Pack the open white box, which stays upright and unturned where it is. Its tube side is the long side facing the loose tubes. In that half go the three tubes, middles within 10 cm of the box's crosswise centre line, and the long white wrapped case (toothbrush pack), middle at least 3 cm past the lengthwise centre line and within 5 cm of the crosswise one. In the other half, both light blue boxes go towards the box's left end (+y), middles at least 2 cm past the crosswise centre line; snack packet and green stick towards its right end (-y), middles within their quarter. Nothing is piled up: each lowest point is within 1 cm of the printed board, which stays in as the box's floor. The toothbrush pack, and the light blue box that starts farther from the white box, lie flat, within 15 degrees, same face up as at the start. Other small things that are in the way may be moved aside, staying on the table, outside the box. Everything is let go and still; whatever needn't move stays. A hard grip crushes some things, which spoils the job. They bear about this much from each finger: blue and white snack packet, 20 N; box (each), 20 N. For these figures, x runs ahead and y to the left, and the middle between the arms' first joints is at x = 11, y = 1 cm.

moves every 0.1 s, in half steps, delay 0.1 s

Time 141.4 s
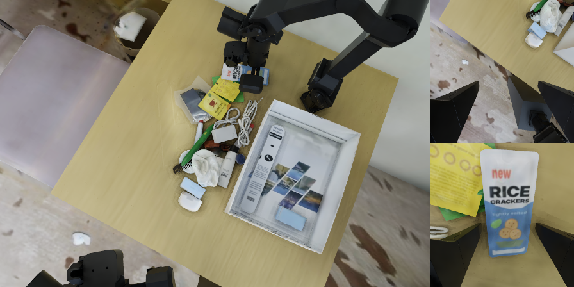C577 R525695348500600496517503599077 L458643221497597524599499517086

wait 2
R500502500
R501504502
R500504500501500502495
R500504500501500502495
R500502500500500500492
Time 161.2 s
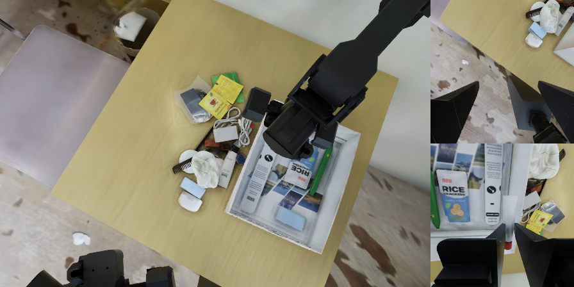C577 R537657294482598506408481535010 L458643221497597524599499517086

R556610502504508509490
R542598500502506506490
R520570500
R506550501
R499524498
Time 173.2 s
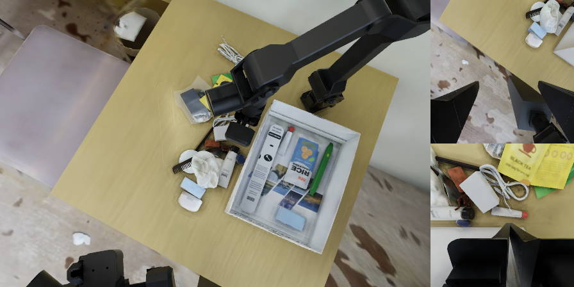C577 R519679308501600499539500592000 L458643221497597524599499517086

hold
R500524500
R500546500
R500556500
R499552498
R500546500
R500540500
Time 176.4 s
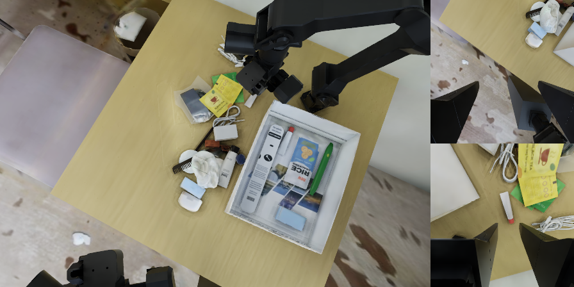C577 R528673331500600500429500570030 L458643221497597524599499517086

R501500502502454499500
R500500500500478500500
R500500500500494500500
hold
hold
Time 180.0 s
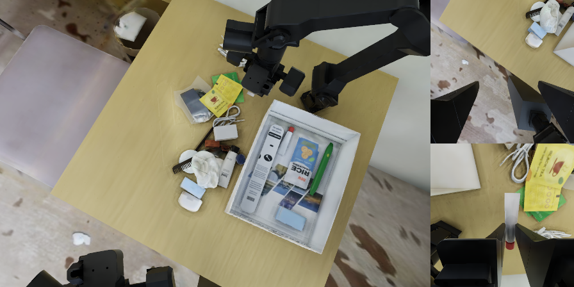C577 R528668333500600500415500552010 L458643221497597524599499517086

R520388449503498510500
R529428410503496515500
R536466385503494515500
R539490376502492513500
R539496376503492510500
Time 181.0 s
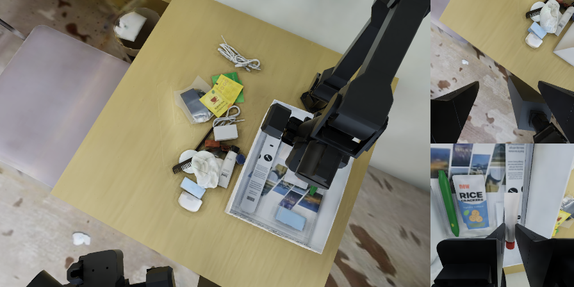C577 R543665286485598512410482540010 L458643221497597524599499517086

R512586469
R504562485
R501544494
R499522498
R498508501
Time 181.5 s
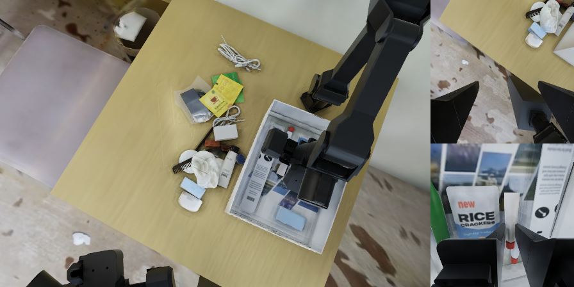C577 R544679282484598512410481538010 L458643221497597524599499517086

R497500500501500502514
R500500500501500502509
hold
R500500500500500500495
hold
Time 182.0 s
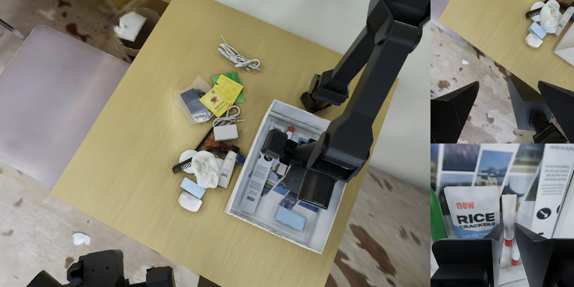C577 R544680282483598512410480538018 L458643221497597524599499517086

hold
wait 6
R500476503 L508512514500506500500
R501450504 L514522527498512501500
R493428542494518499500 L529542551496522501500
R483420582490536500500 L538558569493530500500
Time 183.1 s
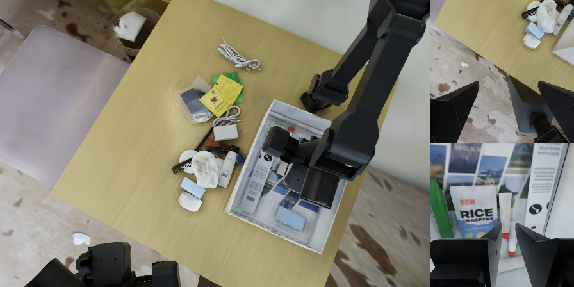C577 R544673283484598512411480540018 L461646224498597524599499511086

R477416608487548502500 L545570583493536500500
R479418614486550501500 L549572588494540502500
R475424619479552512500 L550574590494540502500
R475428622474552526500 L551574591494540502500
R473446630483554525500 L548570586494538502500
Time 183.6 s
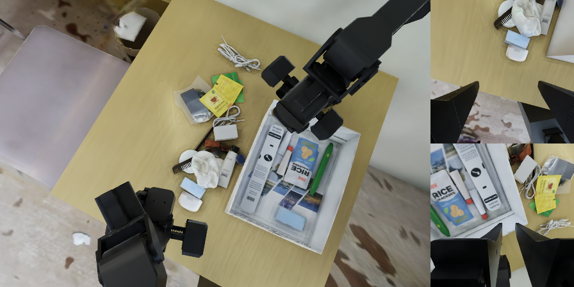C577 R538653310482598505437485576018 L472663245504598518598500479086

R474462638492556516500 L547568582493538500500
R475482639490556500500 L533550563496528501500
R476492641486556488500 L526536546497520500500
R475494639484556495500 L511518522500510500500
R473496633486554505500 L506506508
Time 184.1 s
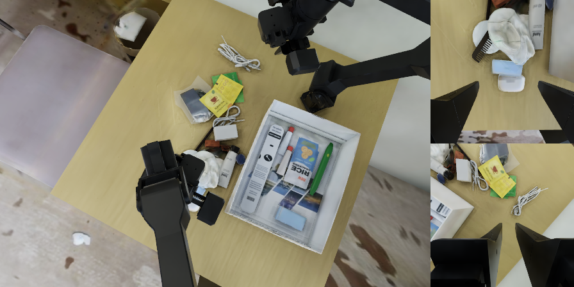C577 R532647343479598503481493598018 L481677261508599512589499455086

R482494605491542509500
R485496575493530507500
R491500536497514502500
R497500512
hold
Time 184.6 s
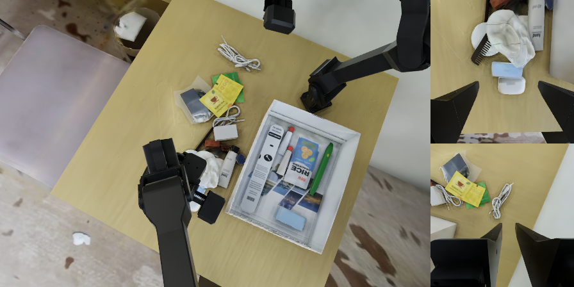C577 R527646362476597502509500600018 L481677261508599512589499454086

hold
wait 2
L500516503
L501532504
L501554504498500501500
L501562504
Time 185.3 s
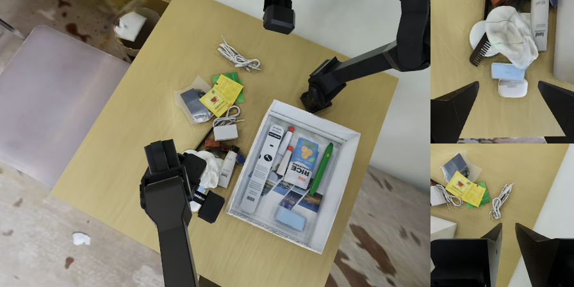C577 R527646362476597502509500600018 L481681262508599513589499454086

L502554506
L502540503
L502532506
L502532503
L501520502498500501495
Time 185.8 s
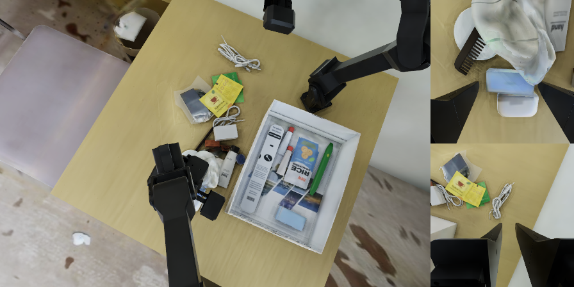C577 R527646362476597502509500600018 L482693263507599512589499454086

L499508498498500501495
L500500500500500500492
L500500500499500498492
L500500500499500498492
L500502500500500500492
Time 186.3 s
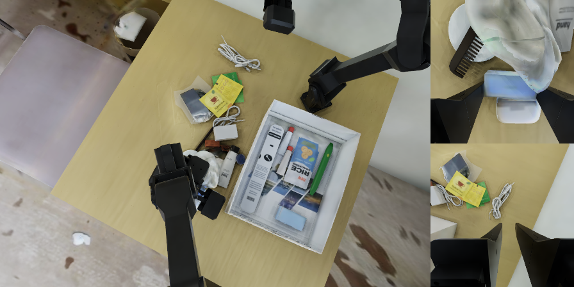C577 R527646362476597502509500600018 L482694263507599512589499454069

L502502499500500500492
L502500499500500500493
L500500500500500500494
L500500500500500500495
L500500500500500500495
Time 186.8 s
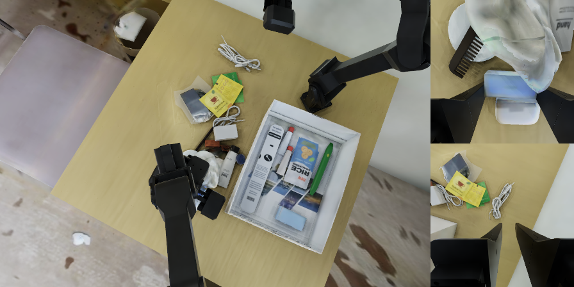C577 R527646362476597502509500600018 L482694263507599512589499454062

hold
hold
L500500500500500500506
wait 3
L498476497
L498450494
L498410494
L500384493
L501364494
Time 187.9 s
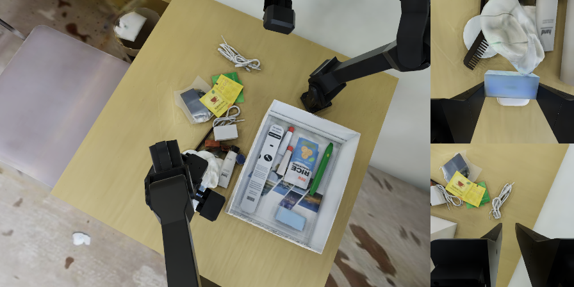C577 R527646362476597502509500600018 L482679262507599512589499454062

L506360495
L547380493496498498500
L585402491492496496500
L621448489487496492500
L633482490489494491500
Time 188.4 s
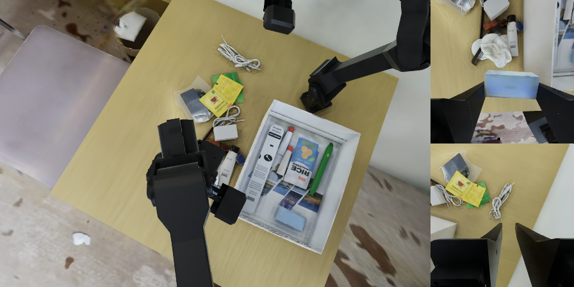C577 R527646362477597502509500600018 L496652261509599507589495456062

L641502490489494491500
L642500491490494490500
L639512491487494489500
L637528488481494491500
L620562482484494495500
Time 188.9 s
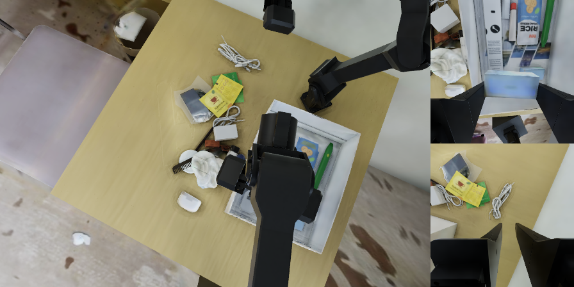C577 R527646362477597502509500600018 L531655258516599496591484461062

L604586479489494495500
L575594480492496496500
L557586486495498496500
L528566494
L509548499
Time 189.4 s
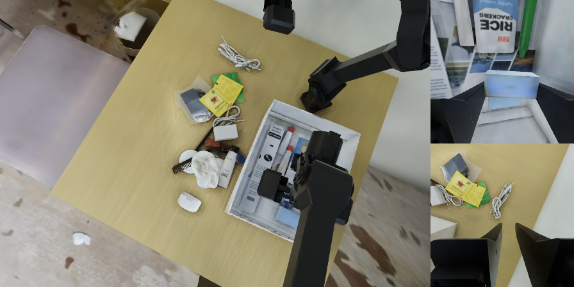C577 R527646362477597502509500600018 L549674254518598490591480465062

L501522502
L500508500
L501500502502500499514
L501498502502500499509
L500498500
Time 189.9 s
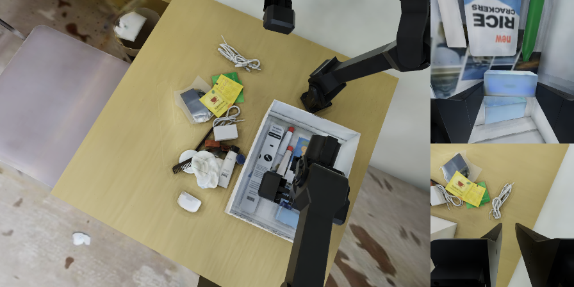C577 R527646362477597502509500600018 L549679254518598490592479465071

L500498500500500500495
hold
hold
hold
hold
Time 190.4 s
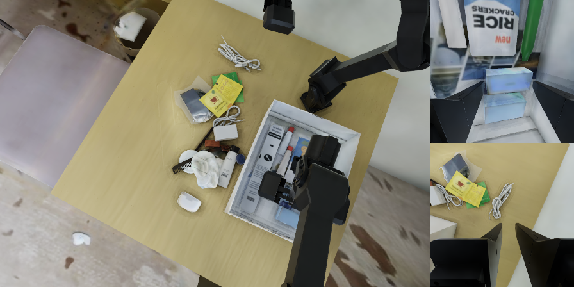C577 R527646362477597502509500600018 L549678254518598490591479465070

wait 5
L500478500
L498454501500498500500
L490450507500490500500
L482456513498482501500
L477470516500478503495
L479476515500480503495
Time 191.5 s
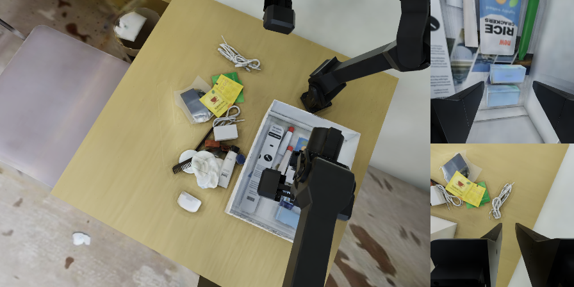C577 R527646362477597502509500600018 L547668256519598491595480474067

L477482516498480504492
L479480515498478501492
L479480515500478503492
L479482515500480503492
L479478515500480503492
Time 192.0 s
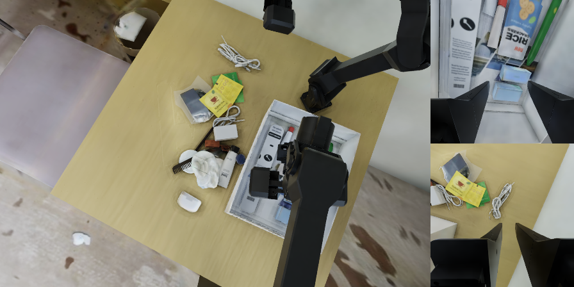C577 R527646362477597502509500600018 L542664260518598494598482490050

L477480516497478502492
L477480516498478504492
L477482516500478503492
L476480518500476503492
L474480519500474503492
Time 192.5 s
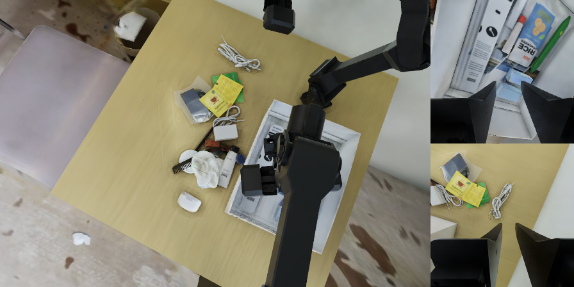C577 R527646362477597502509500600018 L536659265516599496598485510024

L469478522503468500492
L468480523507466500492
L458480528507458500492
L453478534504452499494
L431482545502428499493
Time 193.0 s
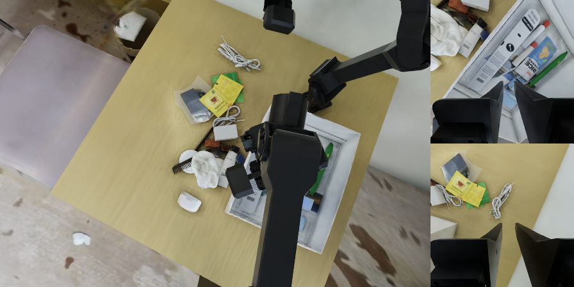C577 R527646362477597502509500600018 L527654271515599505590484541004

L415488554500410497495
L411522557493404497495
L414552555486408498500
L447590533476444500500
L478612514471476501500
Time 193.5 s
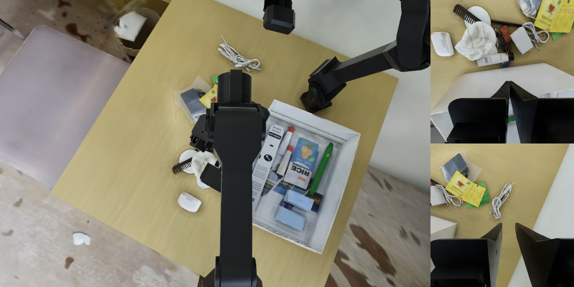C577 R527646362477597502509500600018 L508660283510599506543490590000

L498598504481498501500
L498572501493498500500
L498532501
L500510500
hold
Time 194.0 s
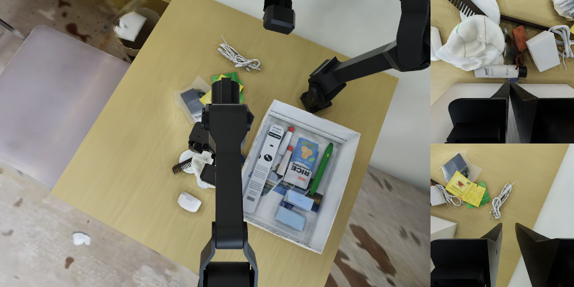C577 R527646362477597502509500600018 L507678284509600496539500592000

hold
hold
hold
L503518500
L507536503
L508546501
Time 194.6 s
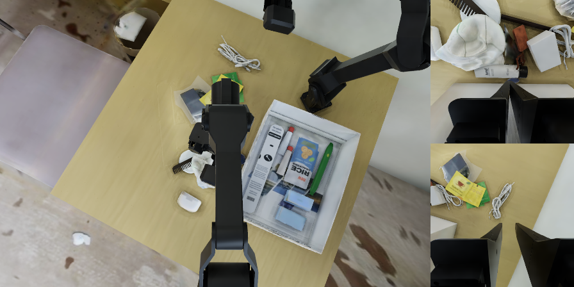C577 R527646362477597502509500600018 L507681283509600496538500592000

L507544500
L504538499
L502536499
L502526499
L500518500
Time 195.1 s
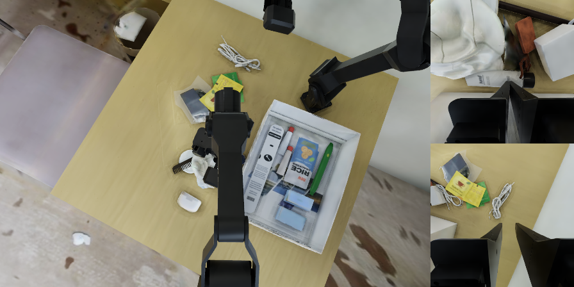C577 R527646362477597502509500600018 L508689283509600496538500592000

L492508481
L483510460
L477510445
L473510438
L483498460
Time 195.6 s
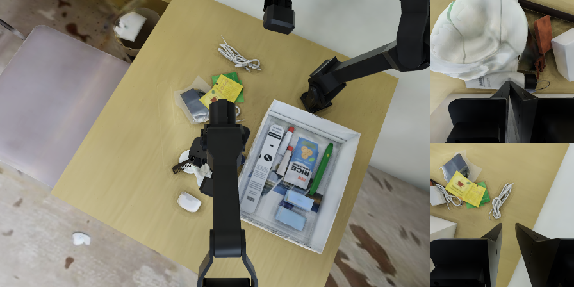C577 R527646362477597502509500600018 L505689275510599498538498592000

L495484484
L514484527
L526488560
L520508545
L508524514
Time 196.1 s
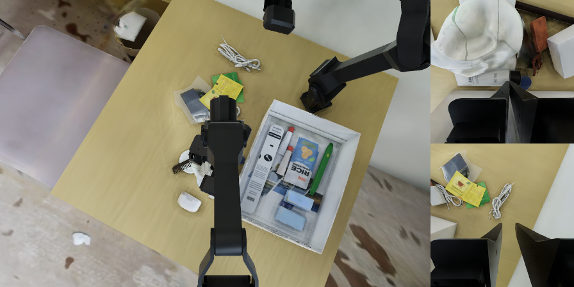C577 R527646362477597502509500600018 L508687280509599496539500592000

L490522480
L484510457
L475510432
L469512416
L469512409
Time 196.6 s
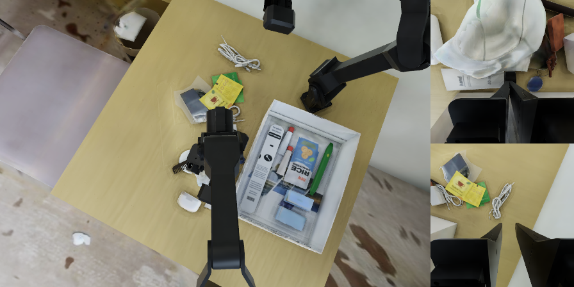C577 R527646362477597502509500600018 L504689272510600498538498592000

L469512409
L469510409
L469510409
L474510423
L479508436
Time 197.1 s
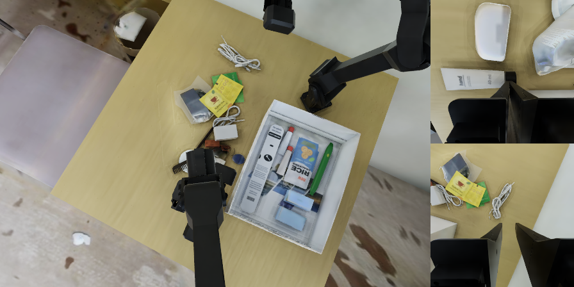C577 R527646362477597502509500600018 L497689251510599499538497592000

L489478461
L498448480
L499426496498502501540
L500422497501502502540
L498446494501516502535
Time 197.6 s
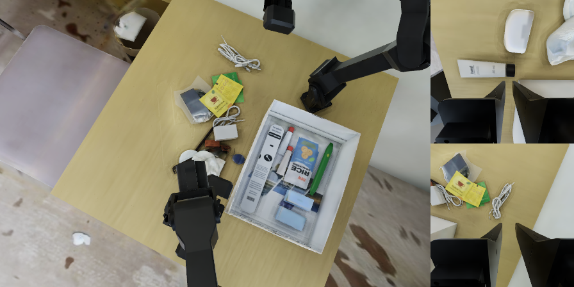C577 R527646362477597502509500600018 L495677244510599497539499592031

L497470492501530502513
L495492486502556503500
L491498484504574505500
L490502480504586505500
L492502481505592504500
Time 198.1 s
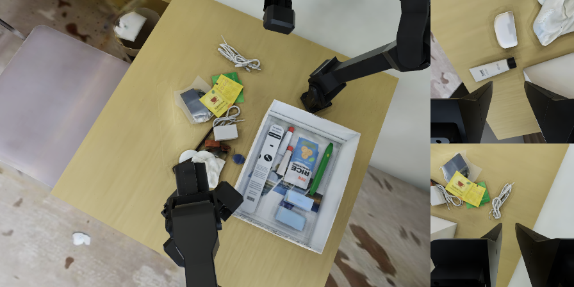C577 R527646362477597502509500600018 L494673242507600496573498568045

L490502480506592505500
L489504481505594506500
L490502483505588506500
L493502483505584504500
L494502485502564503500
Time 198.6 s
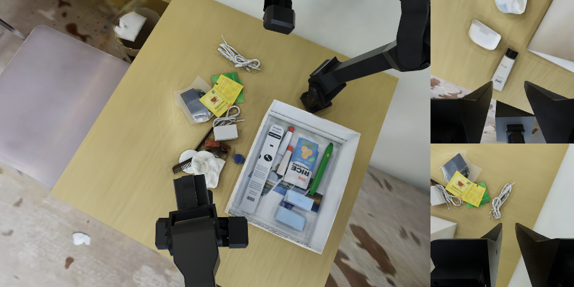C577 R527646362477597502509500600018 L492673237502600498600498495045

L495502489502546503500
L496502495501522502500
L499502498500506500500
hold
hold
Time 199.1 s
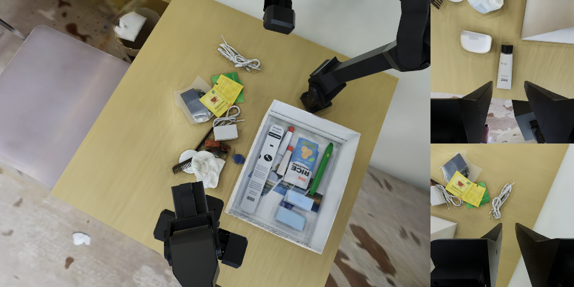C577 R527646362477597502509500600018 L491673235501600500595499468045

hold
L498520494500506500500
L495540489498510501500
L496550491498508501500
L498546497
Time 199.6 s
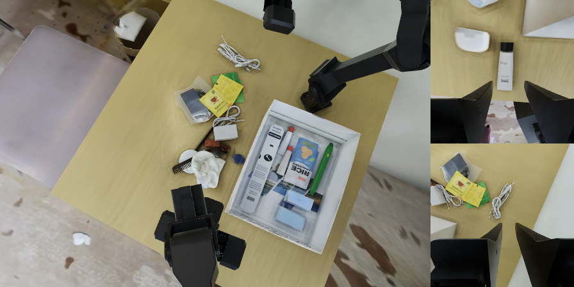C577 R527646362477597502509500600018 L490678234501600499594499465045

L499542498
L500540500
L500540500
L500540500
L500538500
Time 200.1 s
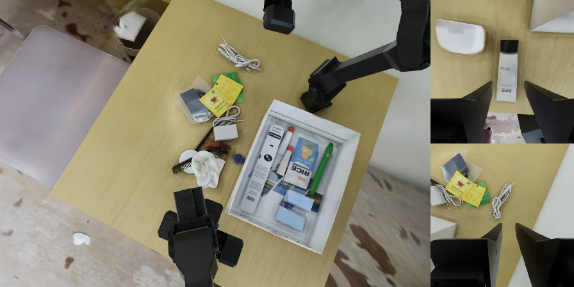C577 R527646362477597502509500600018 L490689234501600499593499464045

L499538498
L499524498499500498493
L500508500500500500493
L501500502500500500486
L500500500500500500486
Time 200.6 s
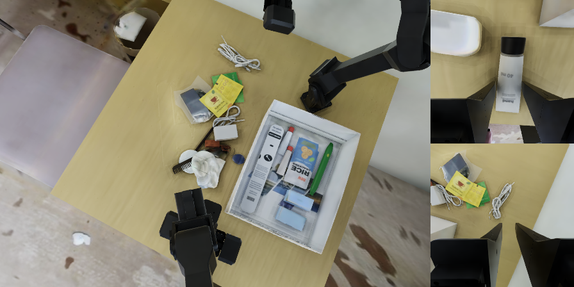C577 R527646362477597502509500600018 L490694234501600499593499464032

L502500499500500500489
L502500499500500500491
L500500500500498500493
L500500500500500500493
hold
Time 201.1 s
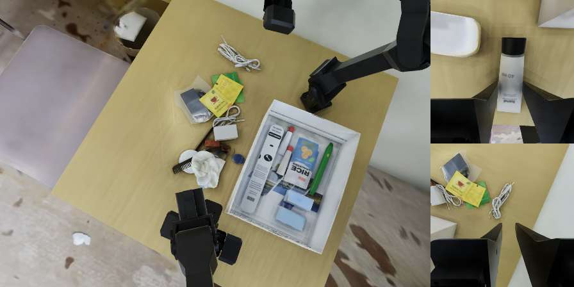C577 R527646362477597502509500600018 L490694234501600499593499464030

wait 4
L499480498
L499458498
L500422500500498500490
L500398497
L500378500
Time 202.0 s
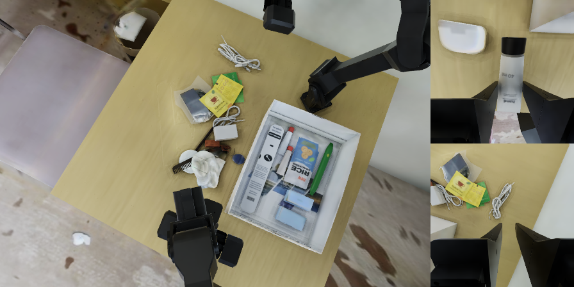C577 R527646362477597502509500600018 L490684234501600499594499465029

L500372497
L510372503
L519374506
L556404529509502506490
L584436548517502510490
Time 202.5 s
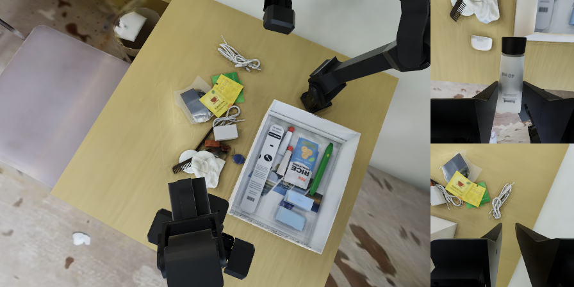C577 R527646362477597502509500600018 L494650236500600501593501464029

L605472560514502512490
L609488562508500511490
L612498562508500511490
L612498562511502509490
L600528556501502512490
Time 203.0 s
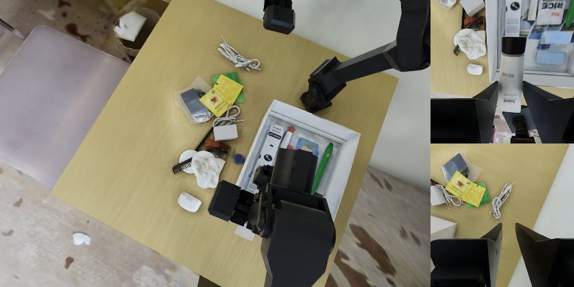C577 R527646362477597502509500600018 L522647252489599511592514464029

L590556549489502515490
L548596525491500511490
L514616505
L493610497
L496588498
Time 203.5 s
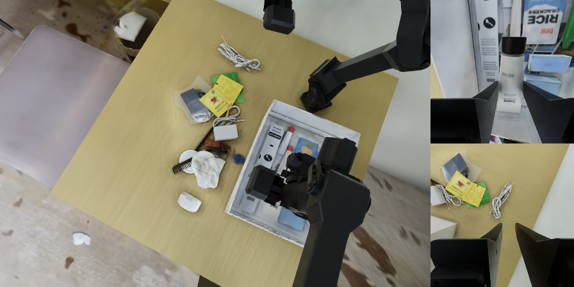C577 R527646362477597502509500600018 L532667257482598506591519463029

L499560498
L499544498
L500520503
L500506500
L500500500498500501514
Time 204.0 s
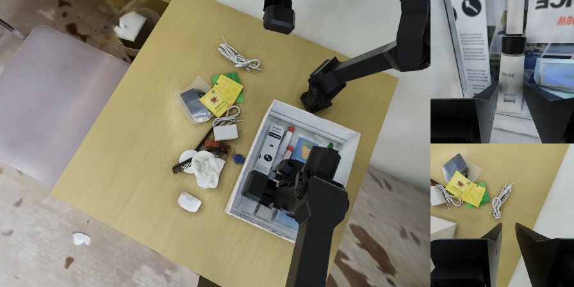C577 R527646362477597502509500600018 L532679257482598507591519463029

L500500500500500500510
L500498500500500500506
L500500500500500500495
hold
hold
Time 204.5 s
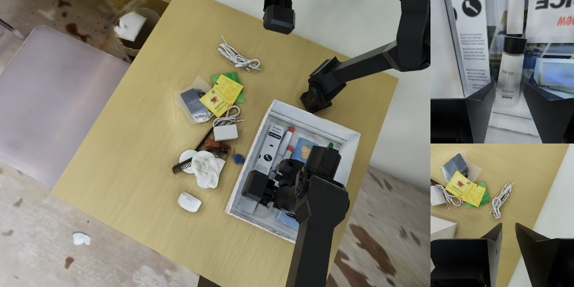C577 R527646362477597502509500600018 L532679257482598507591519463038

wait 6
L499476498
L496450498
L468416496
L438396493
L412394487
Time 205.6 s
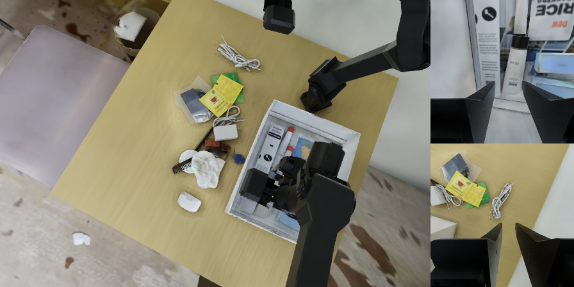C577 R527646362477597502509500600018 L528667256482598507591519463038

L403398486
L387434480
L375466474500500503500
L399486477
L427488484
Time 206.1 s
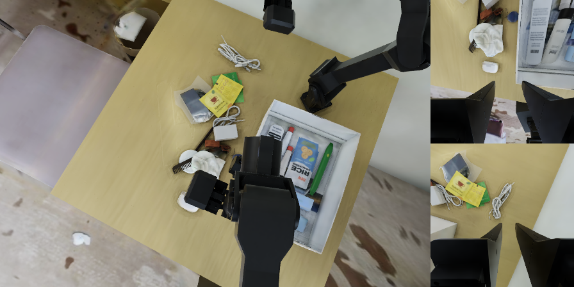C577 R527646362477597502509500600018 L501650252482598506591519463038

L465492493
L490500497
hold
hold
hold
